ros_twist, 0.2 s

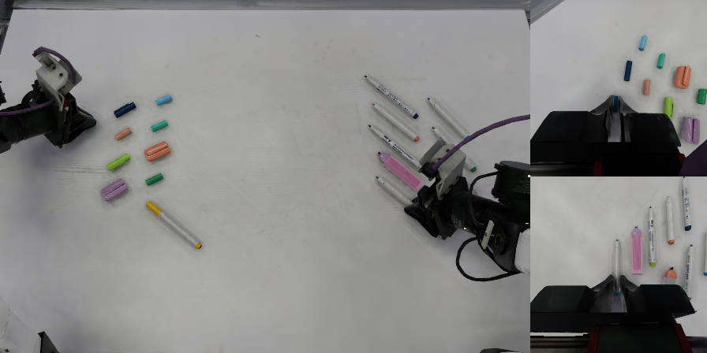R 300 -250 19, 56 59 -59, 72 -69 -1, 11. L 467 342 23, 62 -59 -52, -69 -72 1, 11. Camera 4 1 802, 41 1 -91, 1 -100 -1

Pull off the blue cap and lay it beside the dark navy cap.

right_twist: {linear: {x: 0.000, y: 0.000, z: 0.000}, angular: {x: 0.00, y: 0.00, z: 0.00}}
right_gripper: {position: 0.000}
left_twist: {linear: {x: 0.001, y: 0.000, z: 0.003}, angular: {x: 0.00, y: 0.00, z: 0.00}}
left_gripper: {position: 0.000}
